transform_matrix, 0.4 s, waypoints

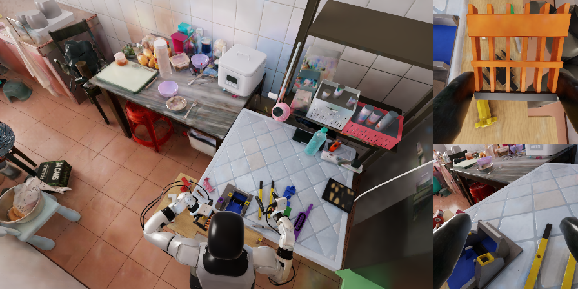R 294 -182 175, 89 42 -17, 38 -90 -23, 83. L 173 77 111, -36 -64 -68, -91 39 12, 73. Camera -139 36 1199, 57 3 -82, 8 -100 2
right matrix: 0.248 0.382 0.890 0.294 -0.138 -0.895 0.423 -0.182 0.959 -0.228 -0.170 0.175; gripper: 0.083
left matrix: -0.188 -0.913 -0.362 0.173 -0.661 0.390 -0.642 0.077 0.727 0.119 -0.676 0.111; gripper: 0.073

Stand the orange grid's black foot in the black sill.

right matrix: 0.250 0.688 0.682 0.218 -0.224 -0.644 0.732 -0.154 0.942 -0.336 -0.007 0.233
left matrix: 0.101 -0.908 -0.407 0.163 -0.407 0.335 -0.850 -0.011 0.908 0.252 -0.336 0.150; gripper: 0.033
